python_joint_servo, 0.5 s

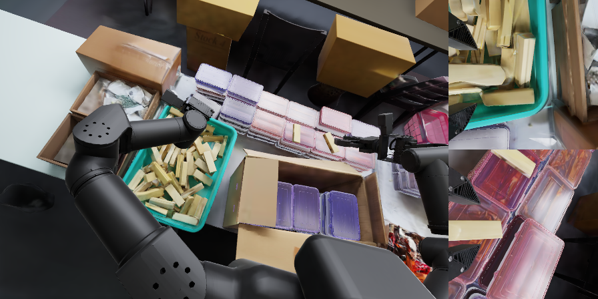R joints -67 -50 59 -72 -52 58 30, 627 -310 184, 41 36 -84, 55 -83 -9, 55. L joints -80 60 -105 -105 163 -44 64, 485 395 112, 20 28 -94, 97 -17 15, 73. Camera 100 232 916, 37 -5 -93, 28 -95 16
right.servo_j([-1.175, -0.866, 1.037, -1.249, -0.904, 1.010, 0.529])
right.gripper.move(0.055)
left.servo_j([-1.397, 1.049, -1.827, -1.827, 2.849, -0.765, 1.115])
left.gripper.move(0.073)

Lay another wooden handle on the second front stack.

right.gripper.move(0.056)
left.servo_j([-1.297, 1.006, -1.788, -1.752, 2.836, -0.743, 1.054])
left.gripper.move(0.010)
